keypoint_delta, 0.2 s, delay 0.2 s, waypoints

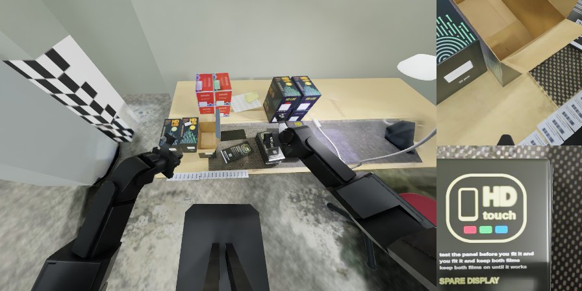R 278 521 329, -7 90 43, 98 -2 19, 99. L -150 436 200, 41 71 57, 81 0 -58, 0. Base. Camera 627, 0 87 50, 100 0 0

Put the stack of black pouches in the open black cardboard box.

R494500497 L500500500500499501500499501 B500499500
